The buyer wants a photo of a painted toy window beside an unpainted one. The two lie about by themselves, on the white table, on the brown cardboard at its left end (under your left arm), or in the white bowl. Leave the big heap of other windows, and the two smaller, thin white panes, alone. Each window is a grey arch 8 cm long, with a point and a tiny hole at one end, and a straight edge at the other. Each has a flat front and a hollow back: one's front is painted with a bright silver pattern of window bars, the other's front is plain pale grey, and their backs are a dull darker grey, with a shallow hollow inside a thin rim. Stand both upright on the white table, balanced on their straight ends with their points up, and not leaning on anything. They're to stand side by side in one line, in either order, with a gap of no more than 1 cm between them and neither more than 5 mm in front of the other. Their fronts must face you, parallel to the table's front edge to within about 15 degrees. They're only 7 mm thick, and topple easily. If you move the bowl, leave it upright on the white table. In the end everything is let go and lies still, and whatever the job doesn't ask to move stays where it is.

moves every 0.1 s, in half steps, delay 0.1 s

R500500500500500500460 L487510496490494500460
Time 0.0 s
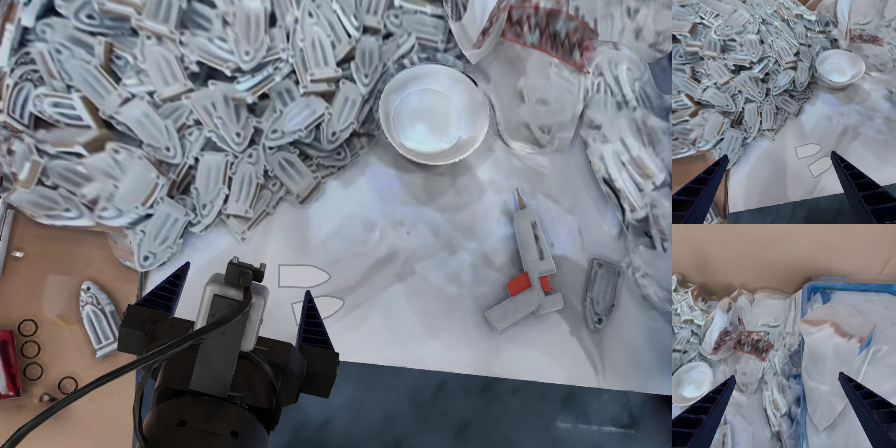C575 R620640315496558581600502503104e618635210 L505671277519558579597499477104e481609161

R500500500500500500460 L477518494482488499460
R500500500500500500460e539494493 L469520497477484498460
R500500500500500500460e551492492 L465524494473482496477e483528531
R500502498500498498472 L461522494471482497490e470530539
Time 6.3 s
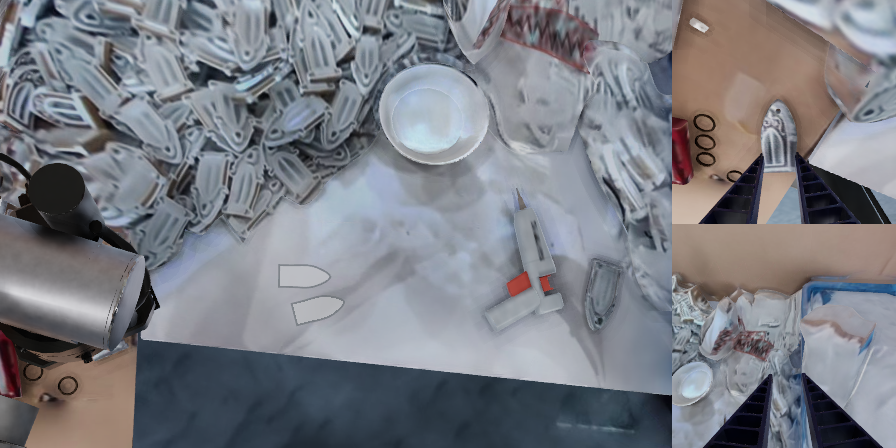C575 R620640315496558581600502503031e636631209 L471707267500600499591500541032e455621209

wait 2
R485496496496494503500 L500478502
R470492493490490504500 L500458500
R462484492488488502500 L520452509506506499490
R454482491488486504500 L543454515510512498490
R458484493490486504500 L547460517512512498490
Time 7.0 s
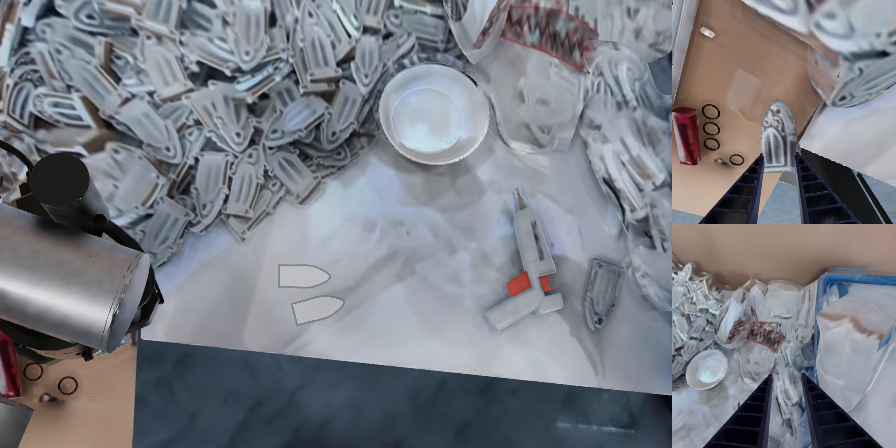C575 R613638313489564576599505511031e637629214 L474698269501600502592499538032e454620209

R463484494490486504500 L552470518514514498490e490492504
R462486492488488504500e526476544 L560474519514516498490e493494507
R463486494488488504500e532470545 L564474520514518498490
R475492496492490501500 L543482513510512496490
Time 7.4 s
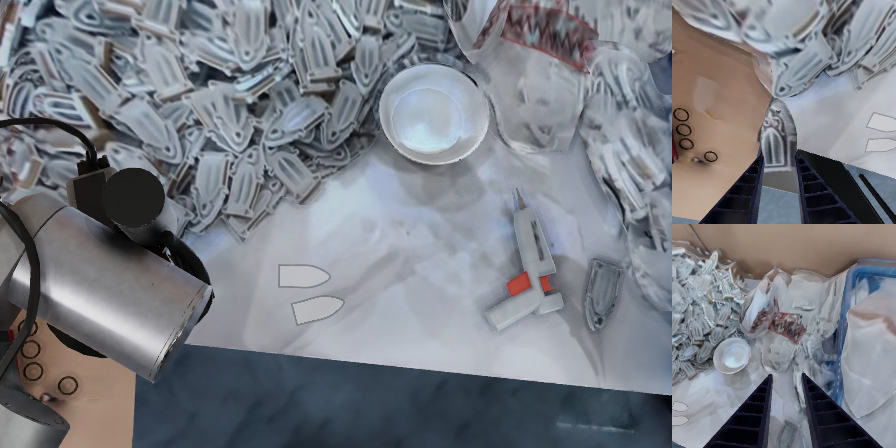C575 R604635311479570569597510520031e640626223 L485692273503599512596494528032e453620210

R471490495490490504500 L545484513512514496490
R456488489485486505500e520468545 L556478517517518495490
R459486495488488504500e529462542 L555480515515518495490
R458490491488484502500 L551480514518520497490
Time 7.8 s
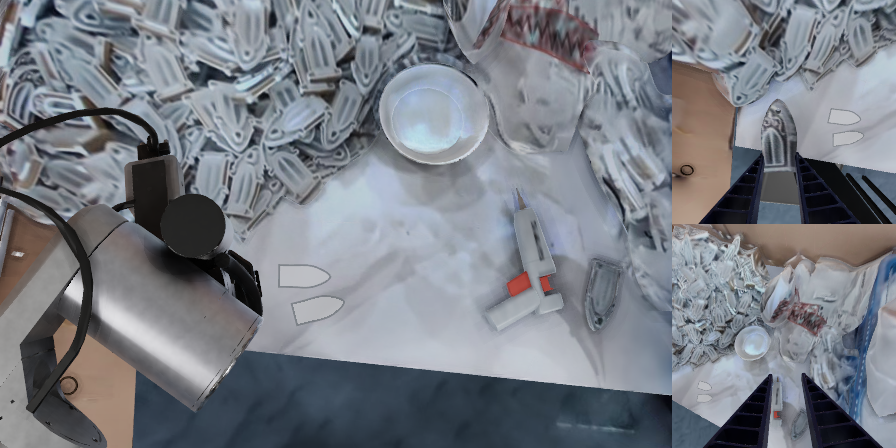C575 R595633308470575559595515529031e643620232 L496687277508597522598489514032e454620210

R441490485483480507500 L558478519523526494490e494494491
R433492487481478507500e499466553 L555480513525528492490e491490481
R433500487481478507500e504462548 L544482511526528496490
R439510488481480505500 L542484507524528496490
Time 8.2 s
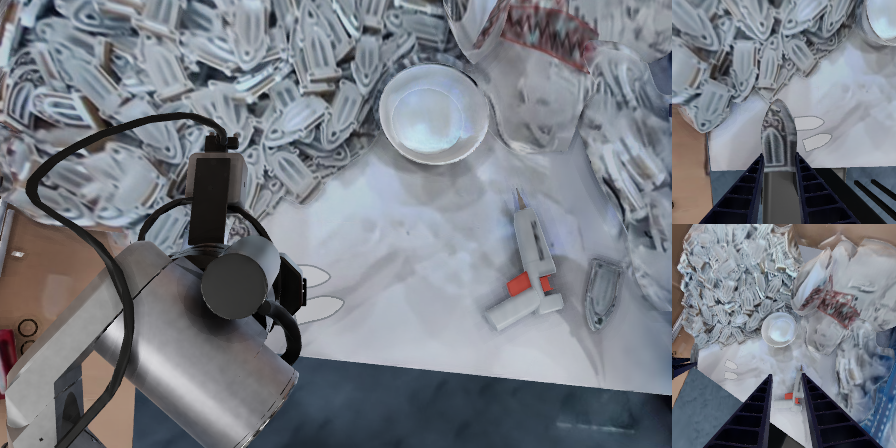C575 R582632304457580542588525541031e642614241 L507683281517591538598484492032e453619207

R437516486479480506500 L540484508523528494490
R435524484481478507500e487480531 L534486509523526494490
R439532484481480507500e496478525 L534488507524526496490
R468524491488488502500 L521494503514516498490
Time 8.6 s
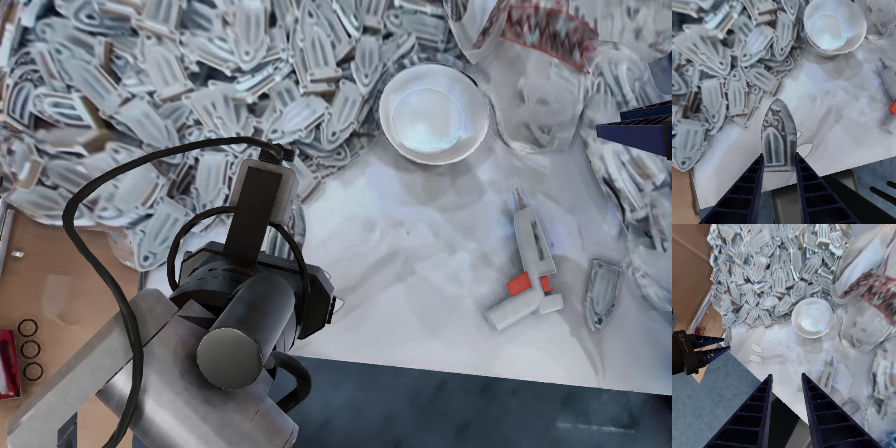C575 R568637301448582523579536550031e639611248 L515679284530582549594485469032e451616203

R464524492488488504500 L521494503512514496490
R445532487483482507500e480488524 L528490508519522495490
R458526491487488504500e491480522 L519496503514516498490
R465526494488488502500 L519496503514516498490
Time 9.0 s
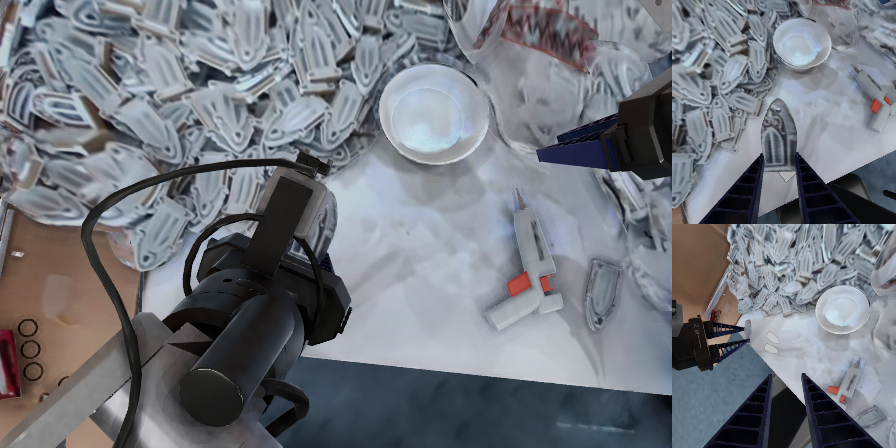C575 R560642299444582511573543553031e637609251 L519677285538576553589486457032e449614201

R449532488485482505500 L530490507520522497490
R458524489487488504500 L519496503514516498490
R460526490488490504500 L519494503514516498490
R447534488487484504500e461492523 L525492506518520497490
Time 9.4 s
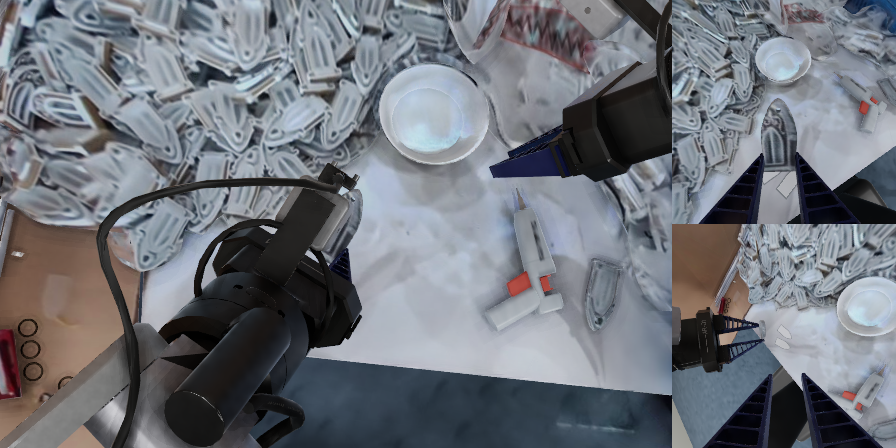C575 R551648296441581497565550556031e630608255 L525674287548567557581491442032e447612202

R455530487487486504500e467488522 L521494505514516498490
R464534492492492501500 L517496505512514498490
R456542489494494501500 L521494505514516498490
R458540489494494501500 L517496503512512498490
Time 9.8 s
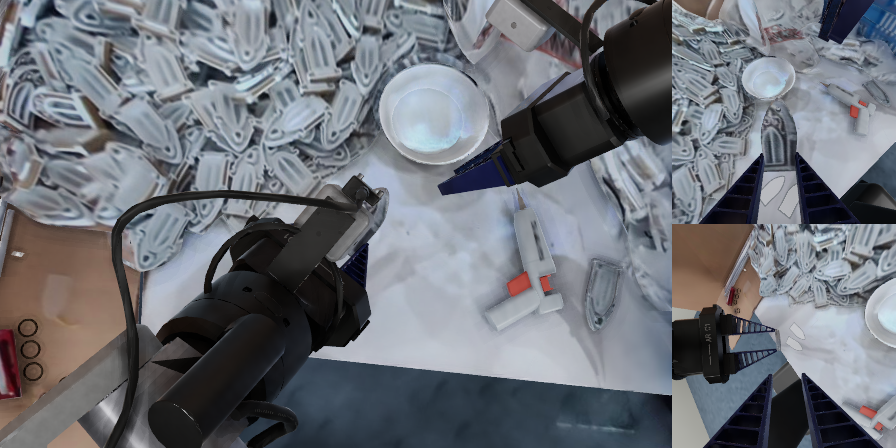C575 R541656293440578486559556558031e623608258 L530673288556559558573496432032e446610203

R468534493 L508500501504506499490
R475530494
R478526491
R483524495
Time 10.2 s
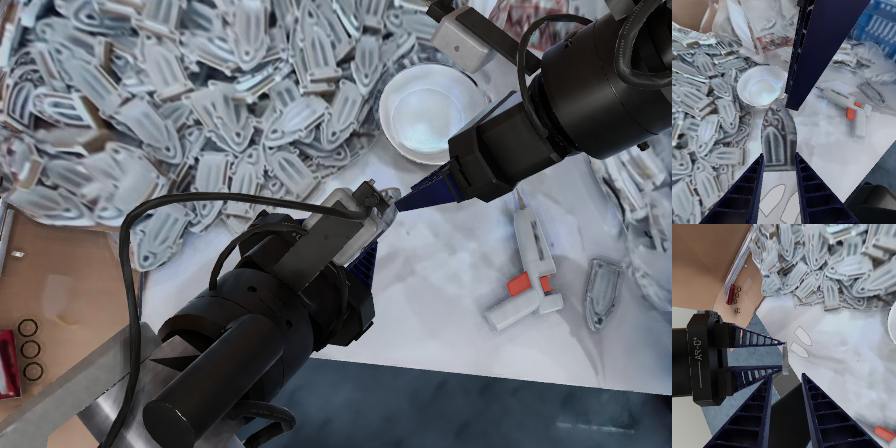C575 R536662292440578484559557558031e618609258 L531672288558558557572497430032e445610205

R485518496e497494505
R487514496e501492506
R494512499
R494510499
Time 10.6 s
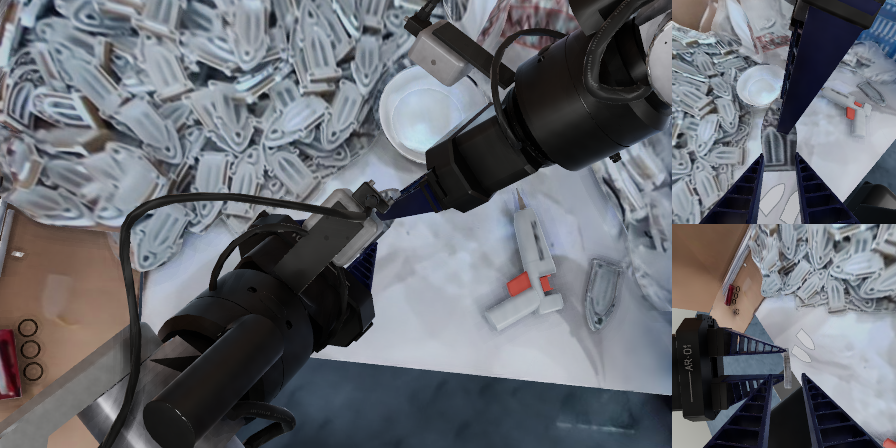C575 R533665291440578484559557557031e617609258 L531672288558558557572497430032e445610205

R492510499
R491510497
R493508497
R493506497e503492506
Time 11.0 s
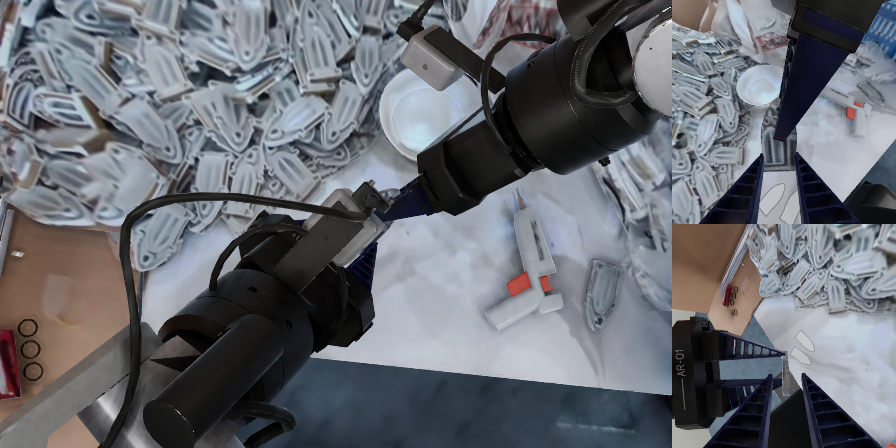C575 R532667291440578484559557557031e616609258 L531672288558558557571497430032e445610205

R496504499e503490508
R503504504
hold
hold
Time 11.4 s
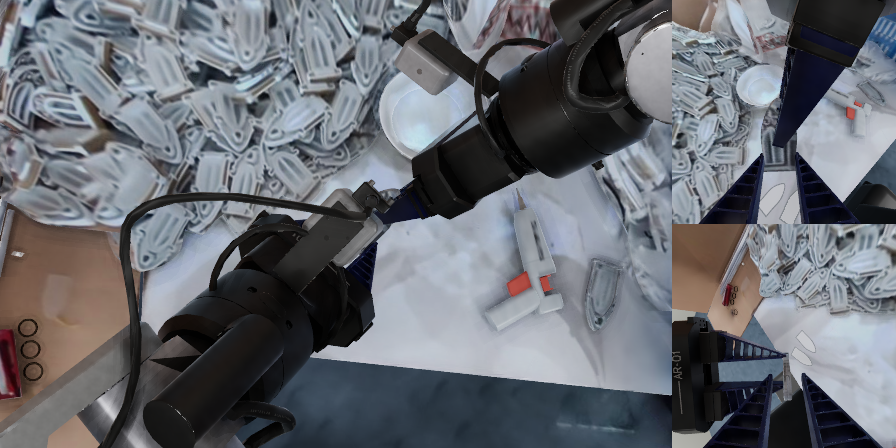C575 R532667291440578484559557557031e617608259 L531673288558558557571497430032e445610205

hold
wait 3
R500500502500500500482
R503502504500500500482
R502502502498500500478
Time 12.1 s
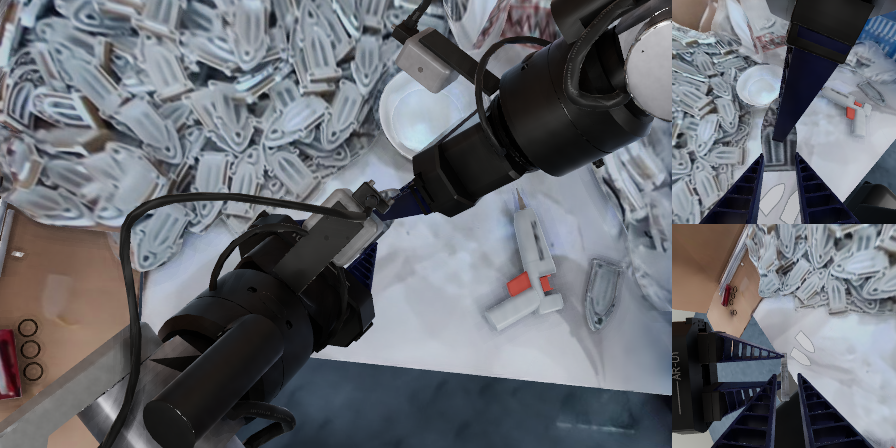C575 R532668291440578484559557558019e617608259 L531673288558558557571497430032e445610205

R500500500498500500486
R505504503502500500495
R505502503502500500495
R505502505500502500495
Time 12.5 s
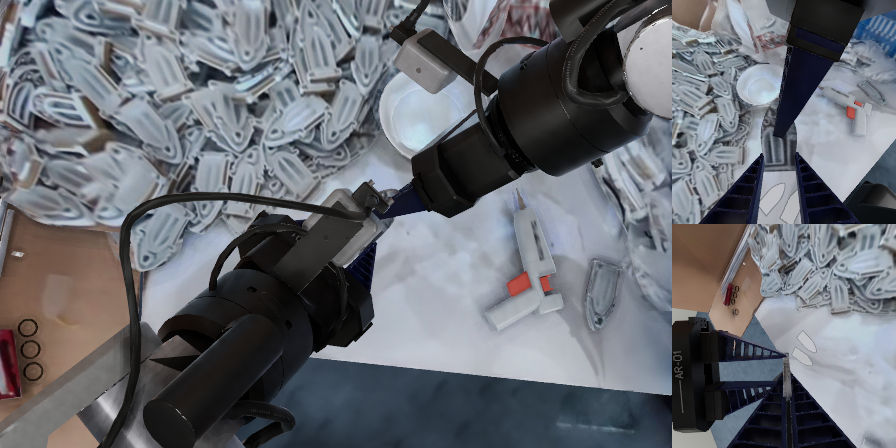C575 R531667291439578483558558558006e616608259 L530673288558558557571497430032e445610205

R505502503 L500498500500500498516
R505502503 L500498500500500498516
L500500500500500500511
R496498499
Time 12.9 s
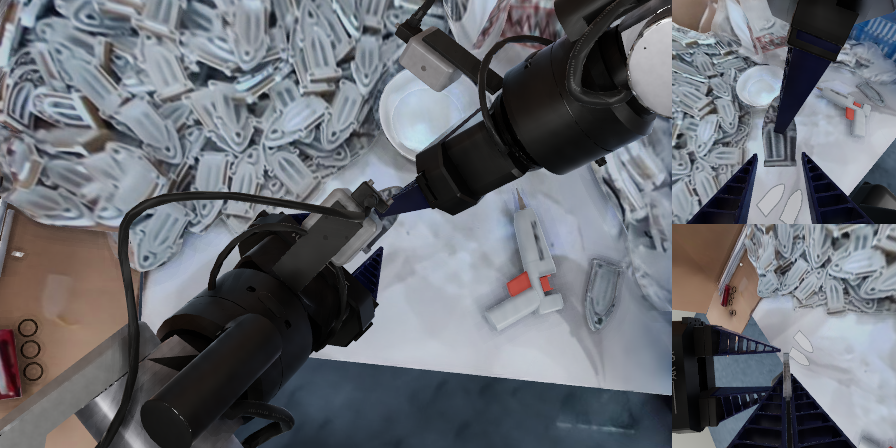C575 R533668292440578484559557557006e617608259 L531672288558558557571497430046e445610205

R496498499
R498498498
hold
L495496497
L493492493
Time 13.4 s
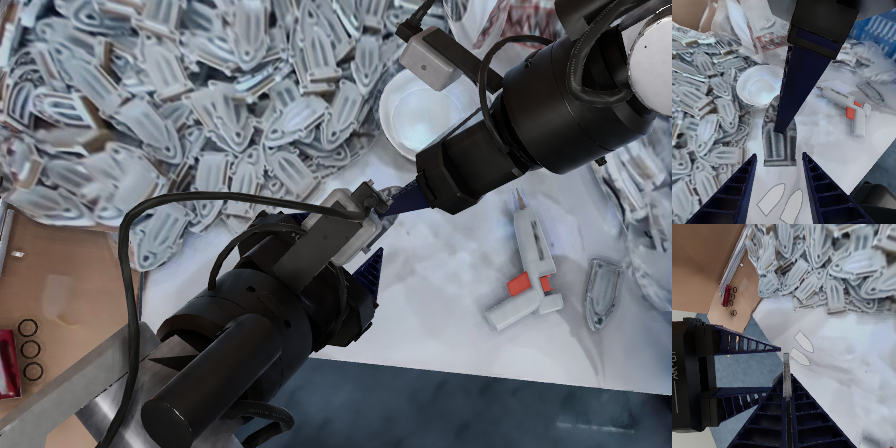C575 R532668292439578484559558557006e617608259 L530672288559558557571497430047e444609205

R509508490508490497495 L488490490
R519516481515482493495 L486486486
R530524475521478491495e532496497 L481484485
R534526474522474488495e534496496 L479482483
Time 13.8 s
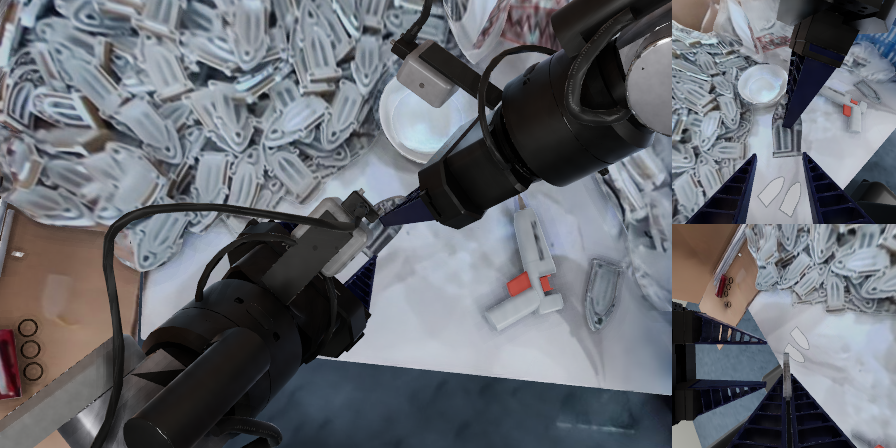C575 R535670289444581486554550568006e620609258 L528669285559558557571497430047e442605202

R536526472522472488495 L475482482
R534524472523474490495 L473482482
R536526472523474490495 L469484485
R534526470523472490495 L467486485
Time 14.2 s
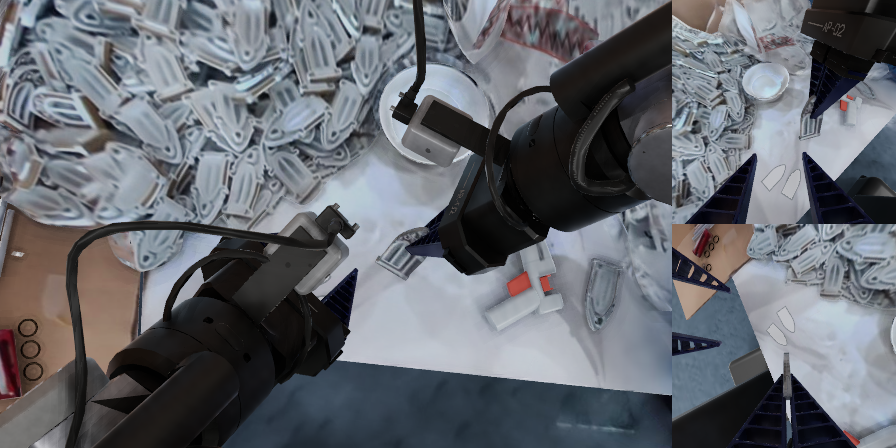C575 R542675284452587489543534583006e625609256 L523666282559558557571497430047e439598200

R534526470522474488495 L467490487
R534526470522474488495 L470492489
R534524470521472491495 L472492490
R536526470521472491495 L476492492
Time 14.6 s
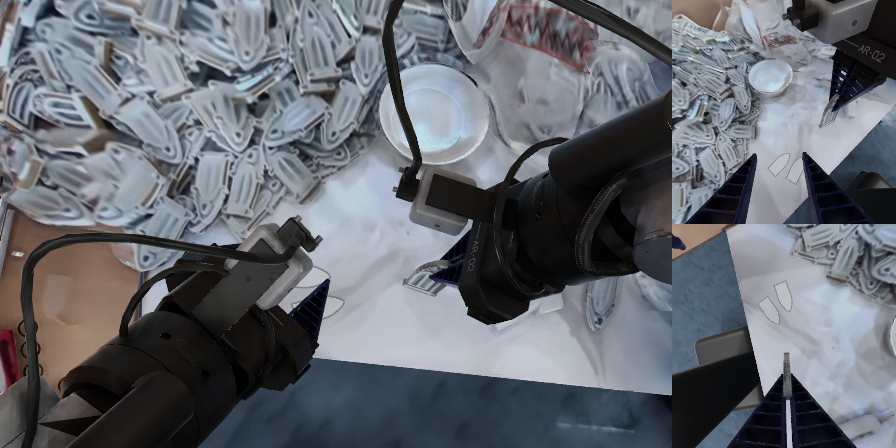C575 R548680279460592496527516595006e631609254 L517664279559558557571497430047e436590198

R530530475519478491495 L483494493
R523530478513484494495 L487496496
R517526483509488494495 L491498497
R514520488507492495495 L494498499
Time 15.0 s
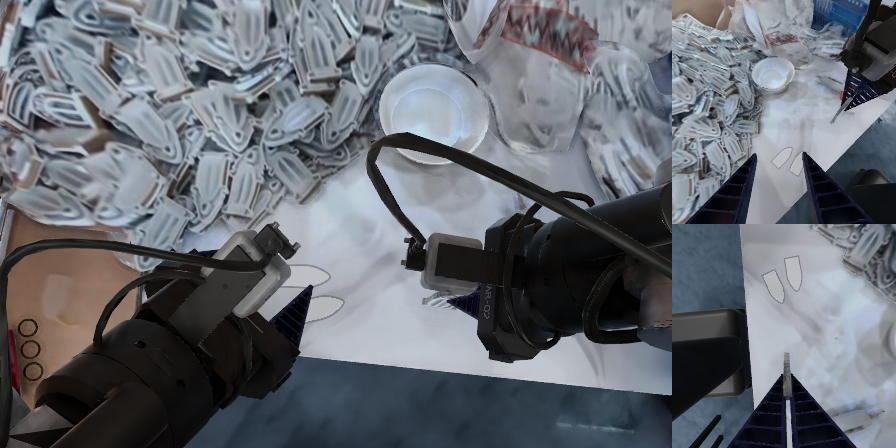C575 R553685274465594502513503599006e635610251 L513663278559558557571497430047e434585198

R507518493504496497495 L496500499
R506518497
R506518501
R504516499
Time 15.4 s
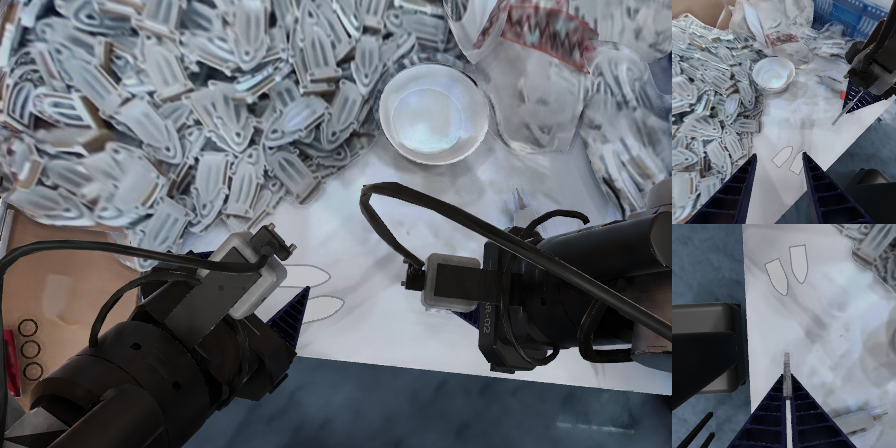C575 R555689273467594504511500599006e635611250 L513662278559558557571497430047e434584198

R502514500
R502512498
R502512500
R502512500
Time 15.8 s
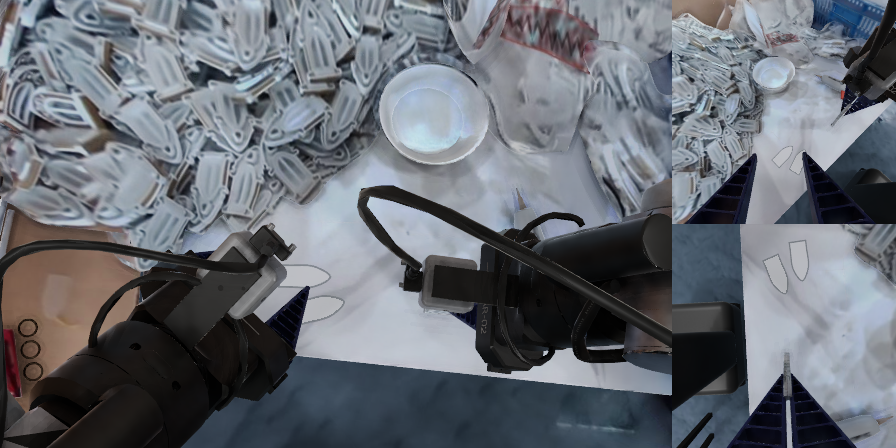C575 R555691273467594504511500599006e635612249 L513662278558558557571497430047e434584198

R502508500e501508492
R502504498e501508492
hold
hold
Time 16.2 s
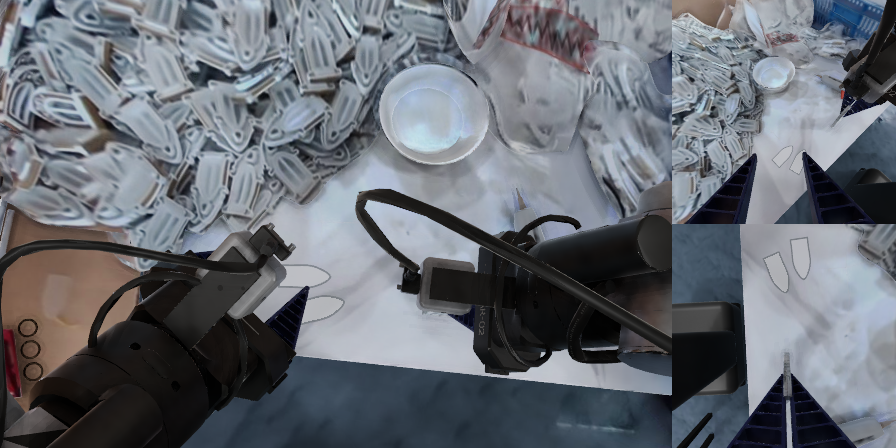C575 R555692273467594504511500599006e635613248 L513663278558558557571497430047e434584198

hold
R502504502
R502508500
R502508500
R502508500
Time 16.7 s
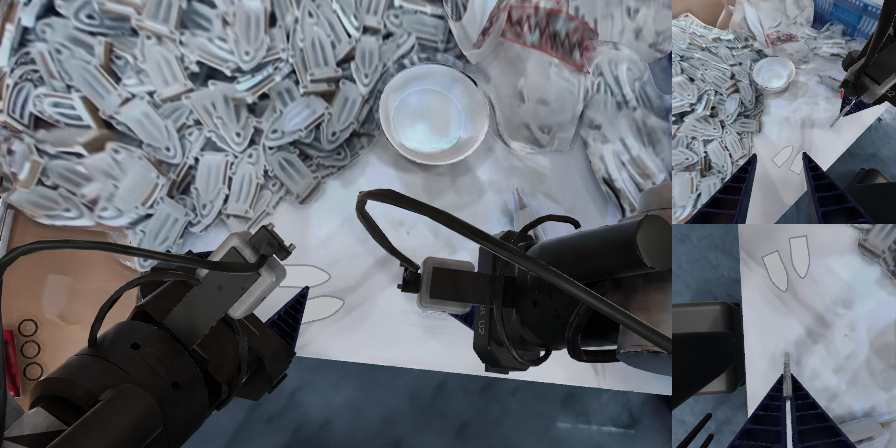C575 R555693273467594504511500599006e635613248 L513663278558558557571497430047e434584198

R500508500
R500508498
R502506498
R502506500
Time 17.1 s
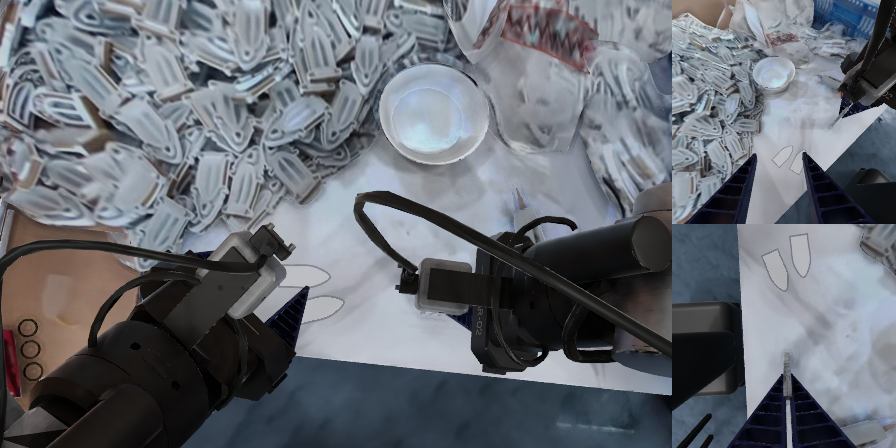C575 R555694273467594504511500599006e634614248 L513663278558558557571497430047e434584198

R502508500
R502508500
R502508498
R502506500
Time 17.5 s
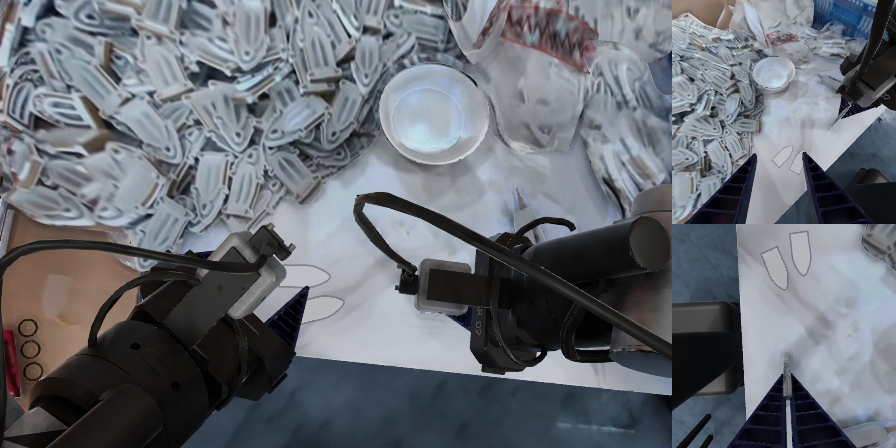C575 R555695273467594504511500599006e634614248 L513663278558558557571497430047e434584198

R502506498
R500506500
R500508498
R502508500
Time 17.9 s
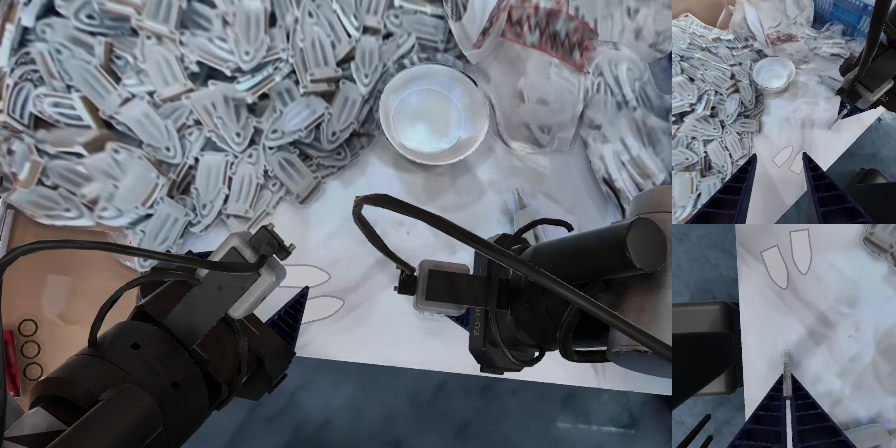C575 R555696273467594504511500599006e634614248 L513663278558558557571497430047e434584198

R502508498
R500500500
hold
R500498500
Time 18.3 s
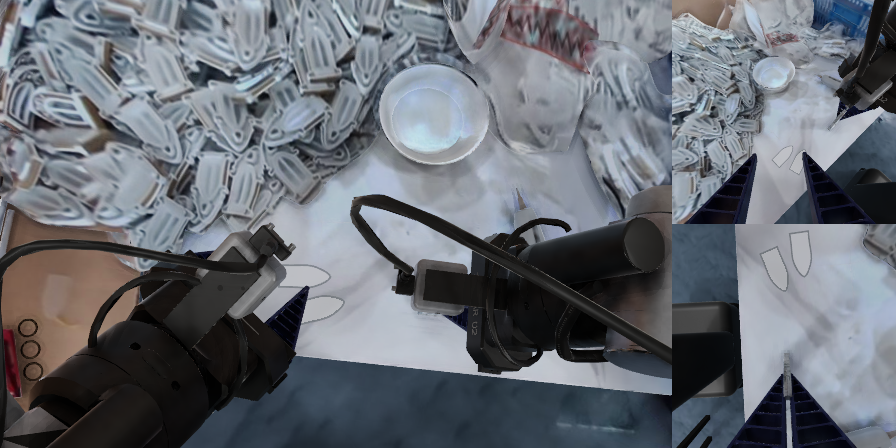C575 R554696273467594504511500599006e634615248 L513663278558558557571497430047e434584198

hold
hold
hold
hold
R502500502500500502530 L500500500500500500483
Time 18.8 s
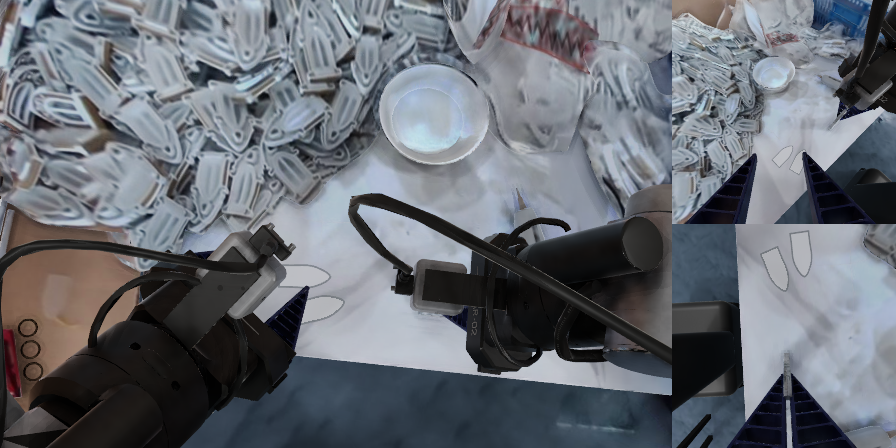C575 R554696273467594504511500599006e633615248 L513663278558558557571497430047e434584198

R502500502500500502530 L500500500500500500483
R504502499500500500521 L500500500500500500491
hold
hold
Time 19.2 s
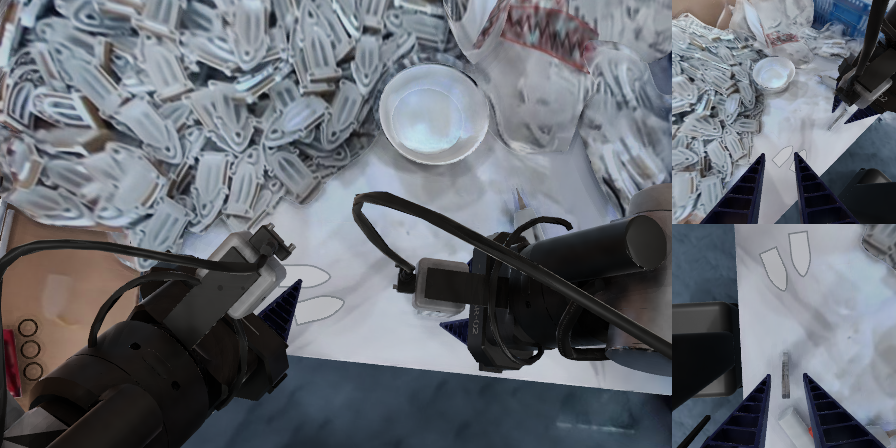C575 R554696274466594504511500599034e634614248 L513663278558558557571497430031e434584198

hold
hold
R504480499500500500513
R508460501500500500513
R509440505502500500507
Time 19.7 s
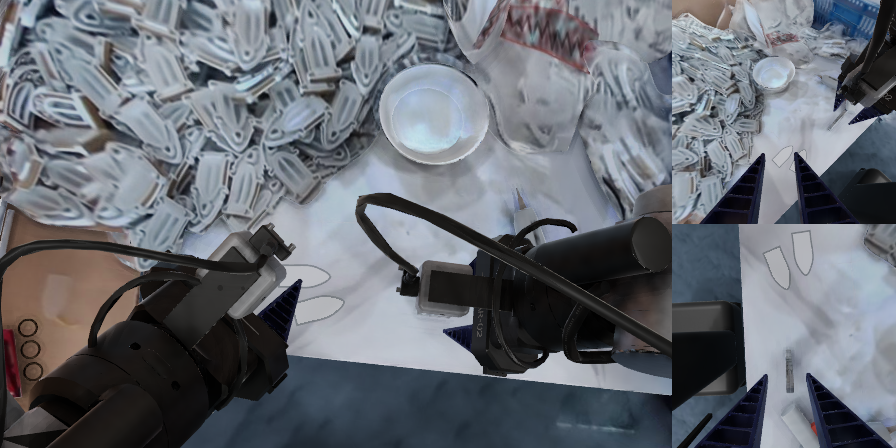C575 R555692273466594503511500599046e635613248 L513663278558558557571497430031e434584198

R511432502
R509432503
R517452505502512502500
R524466508502524502500
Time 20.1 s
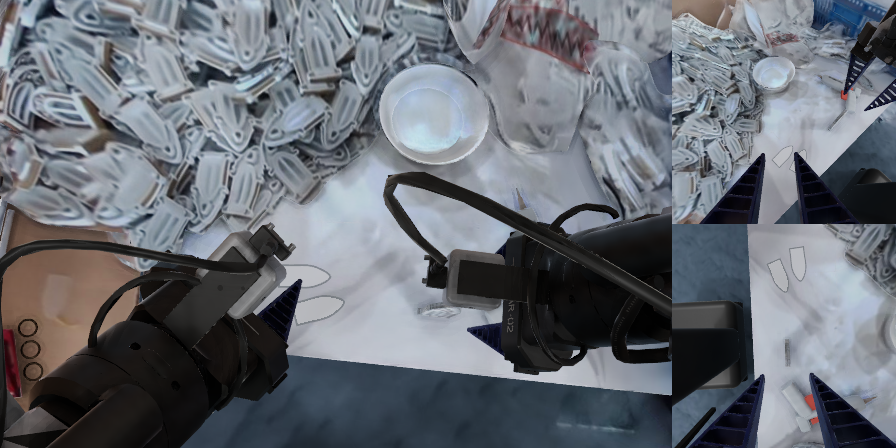C575 R558680273467594505515499599046e640609249 L513663278558558557571497430031e434584198

R531492503500532500500
R531508505500536500500
R537518502498536500500
R535516504500536502500e518524459
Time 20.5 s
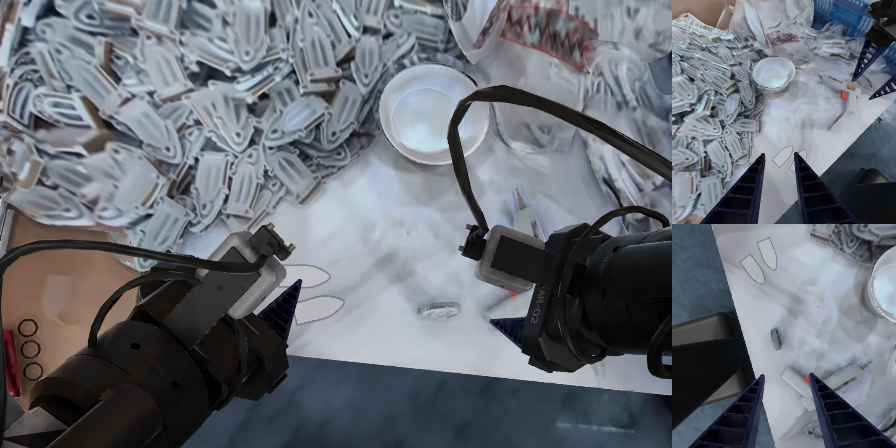C575 R564680274469594513537500593046e644610245 L513663278558558557571497430031e434584198

R535516504500536500500e515524457
R535518500498536500500
R535516504500536500500
R537516504500536500500
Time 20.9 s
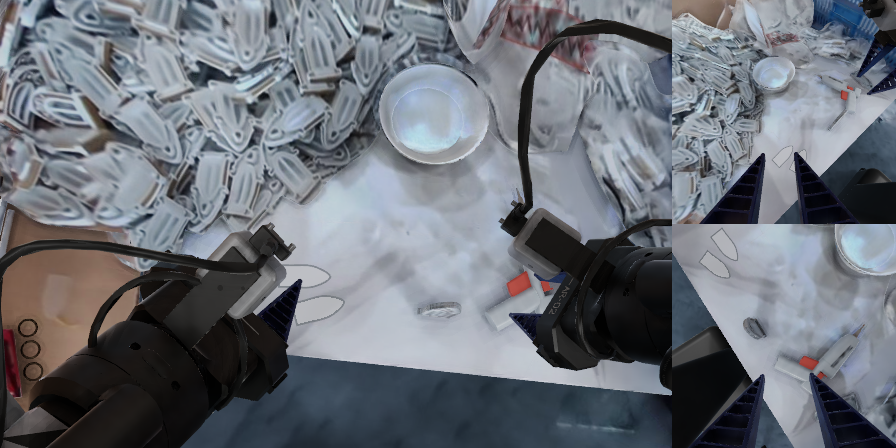C575 R572683275473594521561500580046e647614238 L513663278558558557571497430031e434584198

R535516504500536500500
R537518504500538500500
R537518504500538502500
R537518504500536500500
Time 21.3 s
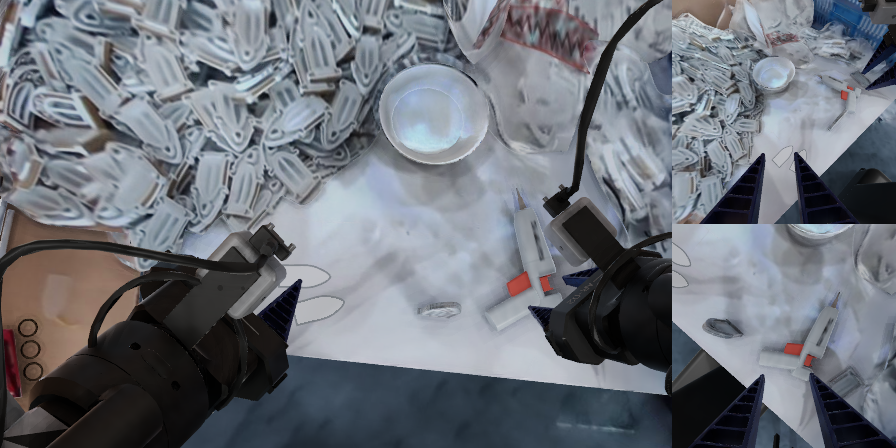C575 R581688277481594529582500557046e649617231 L513663278558558557571497430031e434584198

R535516504500536500500
R535518504498538500500
R535520502498538500500
R535518504500536500500e492520465
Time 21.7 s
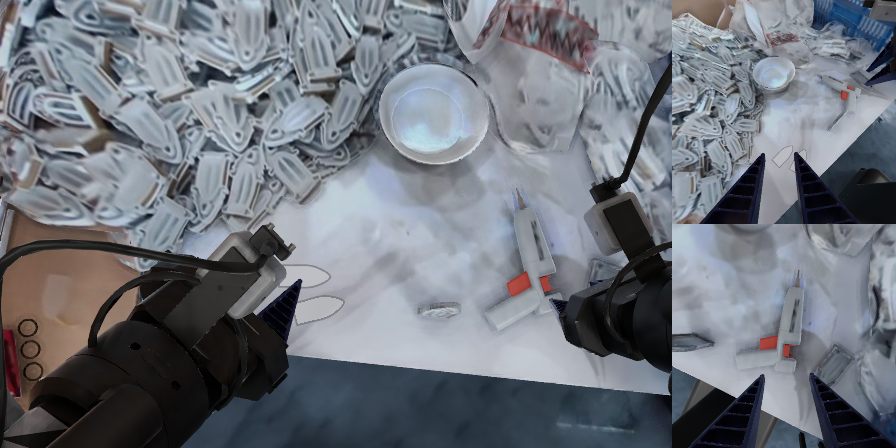C575 R588691278489594533595500532046e649620225 L513663278558558557571497430031e434584198

R535518504500536500500e490520465
R537518502500538500500
R537518502500538500500
R535518502498536502500
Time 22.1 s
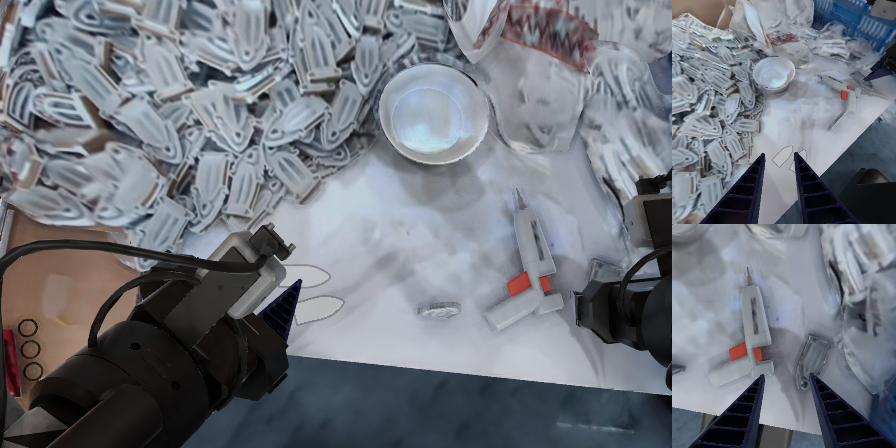C575 R595694278497594535600500508046e648622219 L513663278558558557571497430031e434584198

R521512503498522500500
R517510503500518500500
R519510503500520500500
R521510503500520500500
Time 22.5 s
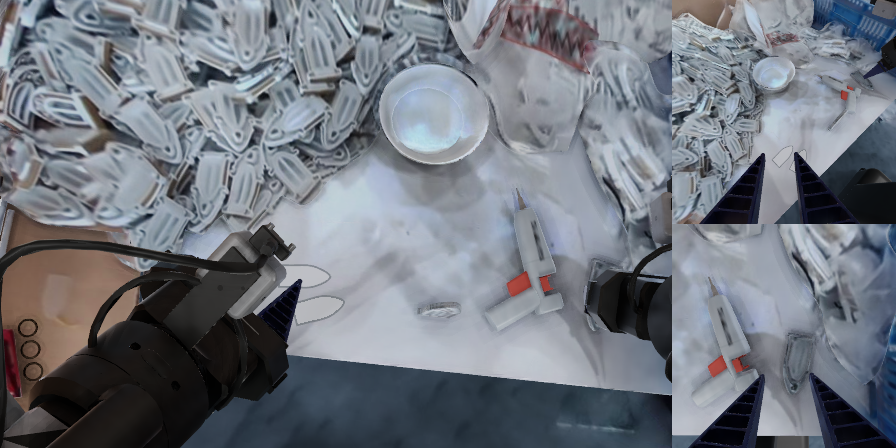C575 R601697279504594534599500488046e646624217 L513663278558558557571497430031e434584198

R515508504500516500500
R510508500500512500500
R510506500500512500500
R510506500498512500500
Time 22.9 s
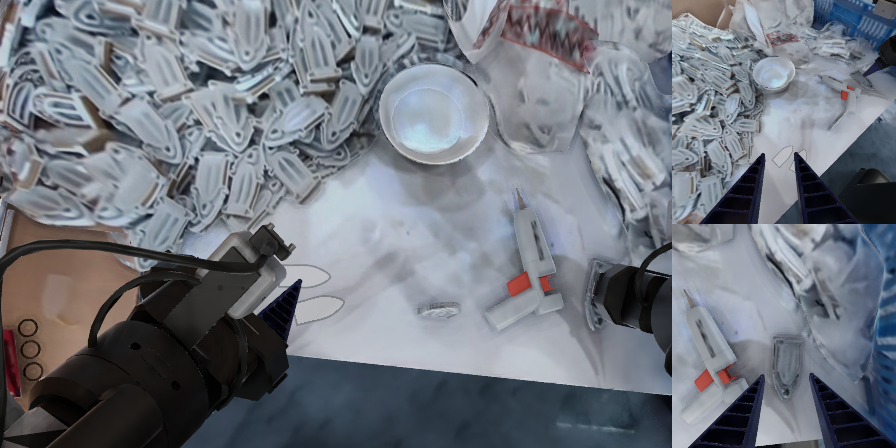C575 R603698279507594534598500478046e646625215 L513663278558558557571497430031e434584198

R511506502500510500500
R509506503500510500500
R506504501500508500500
R504502501
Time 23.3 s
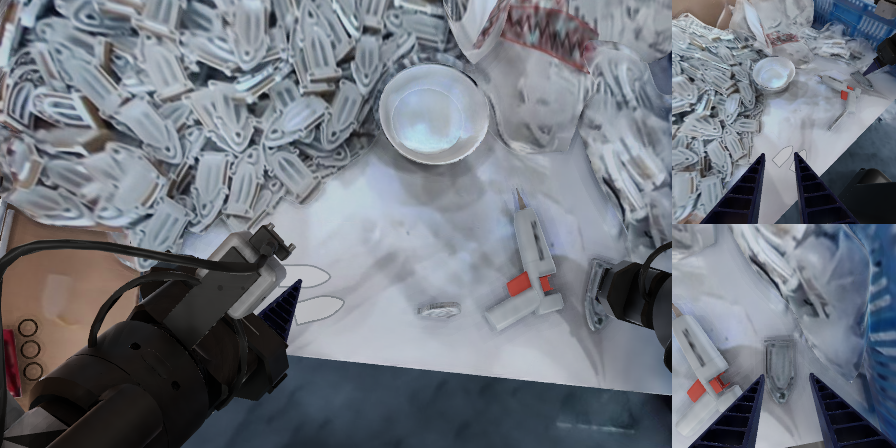C575 R605699279509594533596500473046e645625215 L513663278558558557571497430031e434584198

hold
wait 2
R499502504
R495504509
R496504513
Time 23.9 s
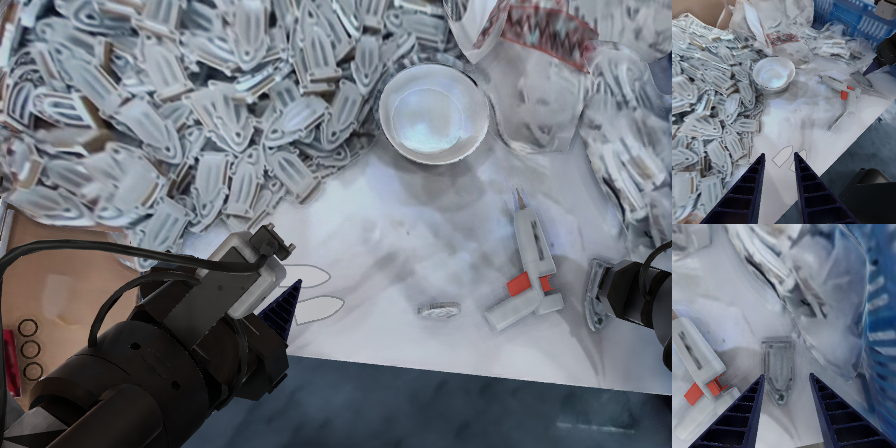C575 R605700280510594533596500471046e645626215 L513663278558558557571497430031e434584198

R496504513
R496506511500498500500
R495504509
R495506505
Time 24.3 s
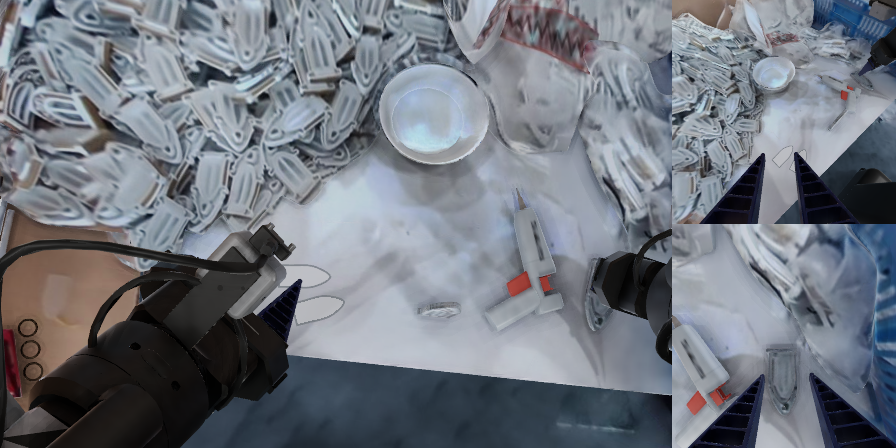C575 R605701282510594533596500472046e643626217 L513663278558558557571497430031e434584198

R495508505
R497510507
R497506507
R496506503
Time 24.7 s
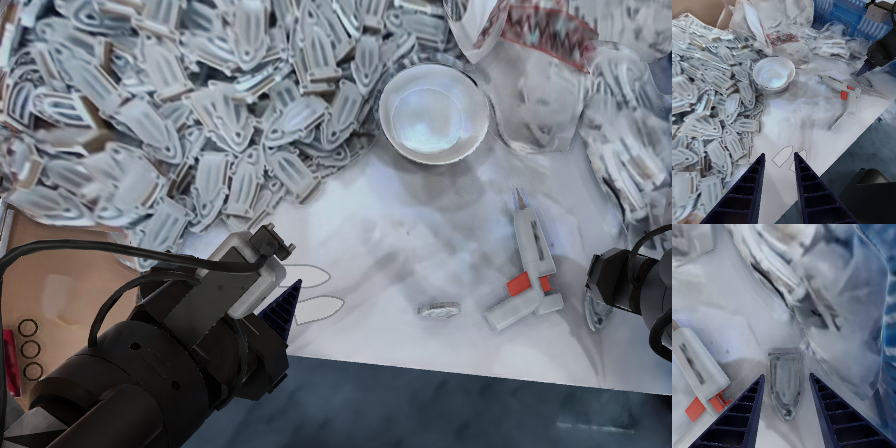C575 R604702283510594533596500472046e643626217 L513663278558558557571497430031e434584198

R498508500
R498510500
R498508500
R498508498
